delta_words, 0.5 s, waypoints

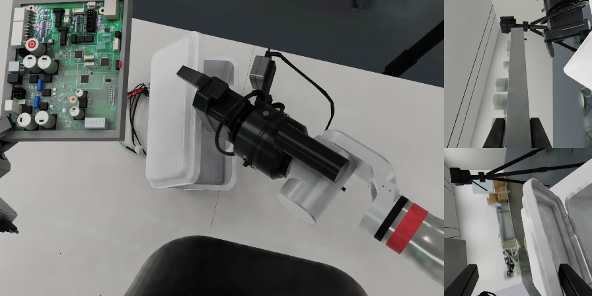R -43 807 236, -78 30 55, 21 95 -22, 85. L -273 685 151, 87 -12 48, 13 99 0, 25. Camera 1075, 0 98 18, 100 0 0

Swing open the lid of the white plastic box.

R left 25 up 10 tipaway 0 open 1 L right 0 tipleft 1 close 25
